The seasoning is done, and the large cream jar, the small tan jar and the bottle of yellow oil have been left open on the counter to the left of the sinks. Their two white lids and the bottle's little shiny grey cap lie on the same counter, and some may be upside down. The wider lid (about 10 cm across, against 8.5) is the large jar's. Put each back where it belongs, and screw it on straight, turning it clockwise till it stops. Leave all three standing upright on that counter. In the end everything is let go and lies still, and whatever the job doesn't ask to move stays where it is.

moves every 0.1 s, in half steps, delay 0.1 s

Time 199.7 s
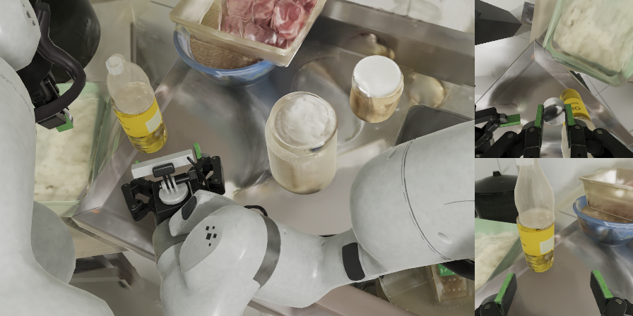C559 R453689366472529592596499529091e563601285 L418667370501600501463499593030e454568259

R481510515e478510495 L493394512497478503490
R471512524498498500500 L504400524497478503490
R464514530 L515406533497478503490
R467516531 L517420537497480503490
R465526533496498499500 L526444547495484505490
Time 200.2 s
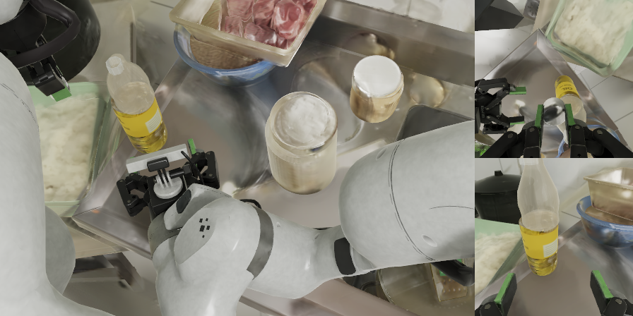C559 R450690368471529591595500531091e561602284 L423651373502600502454499589030e457571256

R465536533 L532466552495486505490
R467540533 L534482553493490504490
R476538527e475548506 L524488546492492500490
R479538522e476542504 L522492548493492496490
R482532519 L520494548494492493490
